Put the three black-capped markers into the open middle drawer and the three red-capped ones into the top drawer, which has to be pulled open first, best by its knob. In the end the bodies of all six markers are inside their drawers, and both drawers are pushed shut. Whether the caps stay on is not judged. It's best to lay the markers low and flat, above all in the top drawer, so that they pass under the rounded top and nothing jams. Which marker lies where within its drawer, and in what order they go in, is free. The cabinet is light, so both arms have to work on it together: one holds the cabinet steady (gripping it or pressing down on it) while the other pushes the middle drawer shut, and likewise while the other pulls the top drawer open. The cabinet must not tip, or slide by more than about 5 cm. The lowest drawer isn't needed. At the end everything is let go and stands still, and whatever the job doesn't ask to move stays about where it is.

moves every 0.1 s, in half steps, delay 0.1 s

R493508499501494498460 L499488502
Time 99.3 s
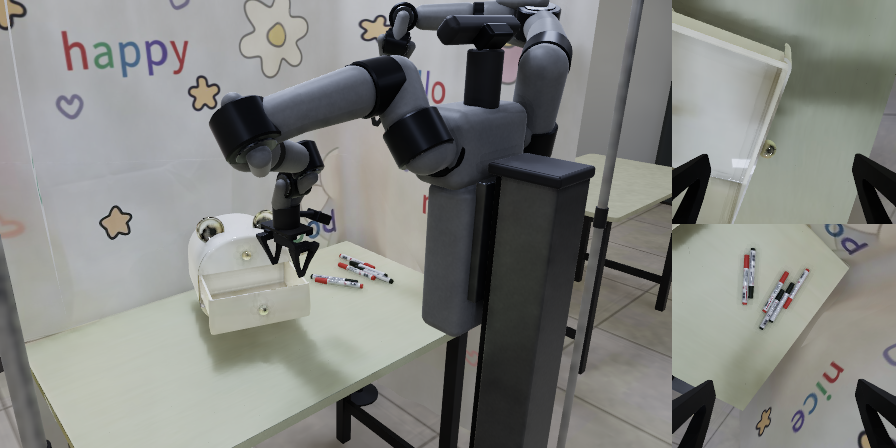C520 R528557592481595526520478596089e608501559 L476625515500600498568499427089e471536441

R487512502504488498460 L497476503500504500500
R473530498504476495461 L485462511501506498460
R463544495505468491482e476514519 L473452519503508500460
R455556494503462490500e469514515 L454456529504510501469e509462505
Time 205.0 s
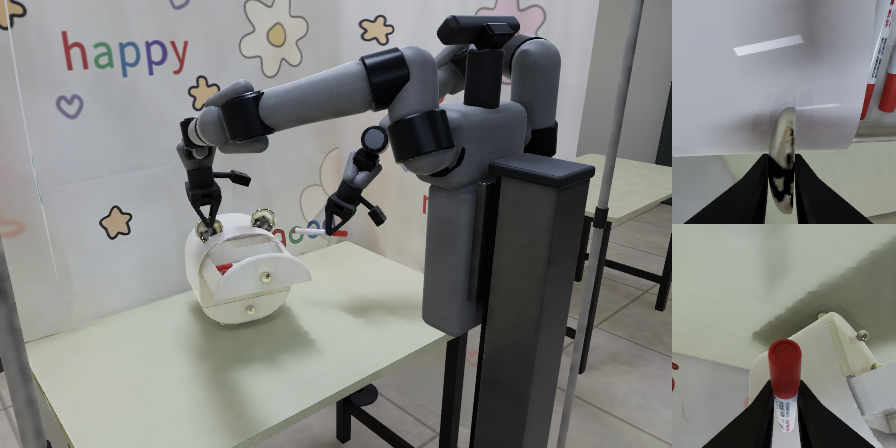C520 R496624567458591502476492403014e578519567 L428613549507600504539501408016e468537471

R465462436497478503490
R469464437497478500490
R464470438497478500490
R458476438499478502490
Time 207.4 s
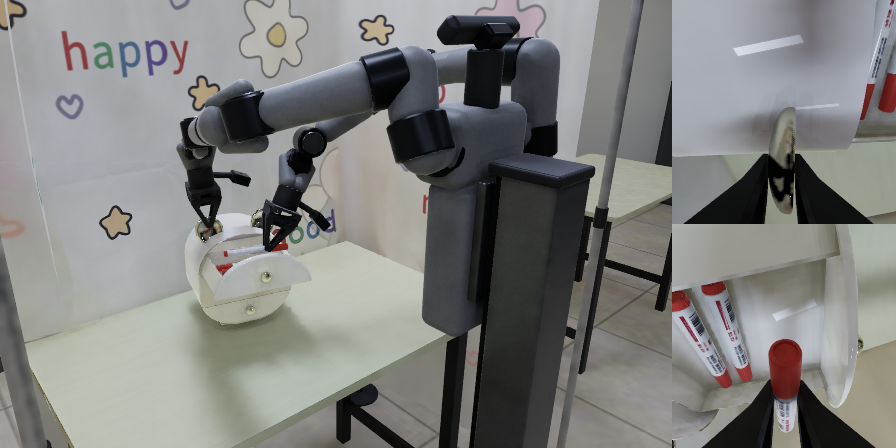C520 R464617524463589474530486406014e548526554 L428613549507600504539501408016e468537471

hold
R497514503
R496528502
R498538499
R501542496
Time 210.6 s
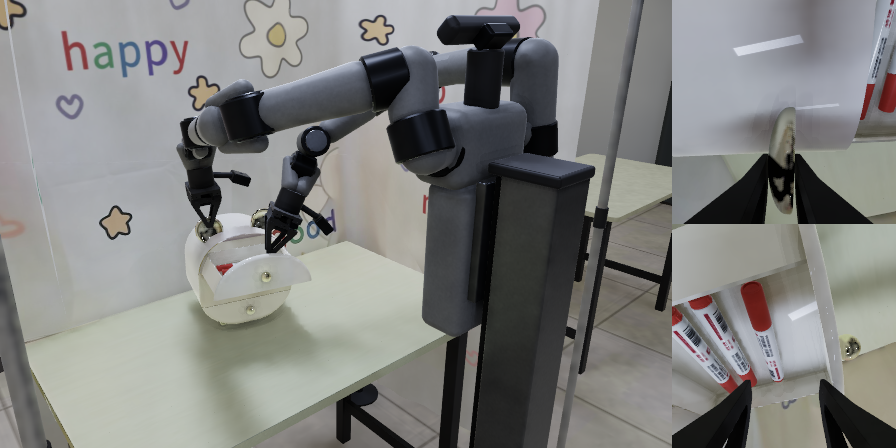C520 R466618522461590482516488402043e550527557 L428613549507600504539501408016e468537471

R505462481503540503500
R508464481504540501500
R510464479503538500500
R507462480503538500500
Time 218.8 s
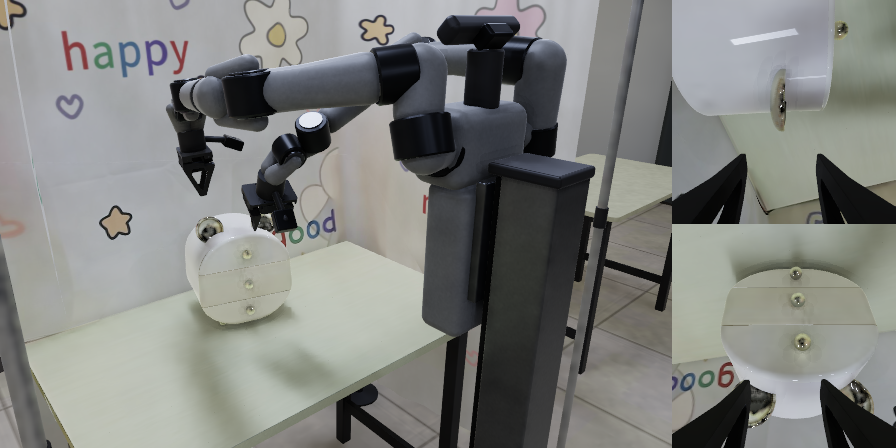C520 R463605527481590538410500456044e545519547 L426592547508600504538500408043e470527468

hold
hold
hold
hold
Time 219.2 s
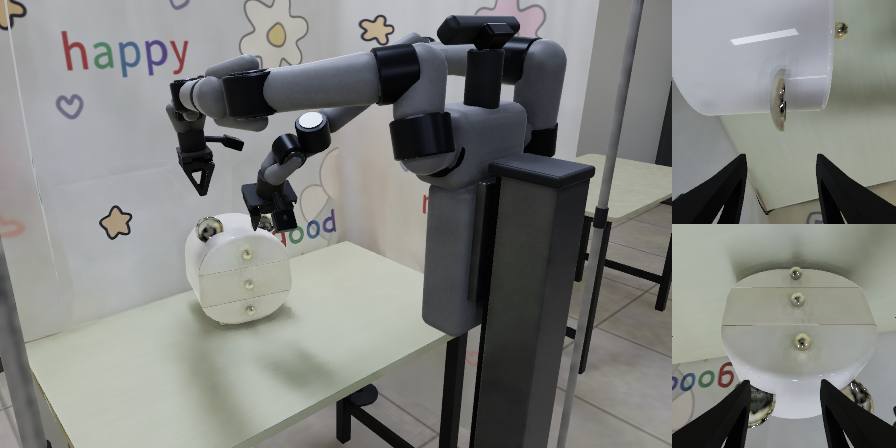C520 R463605527481590538410500456044e545519547 L426592547508600504538500408043e470527468

done
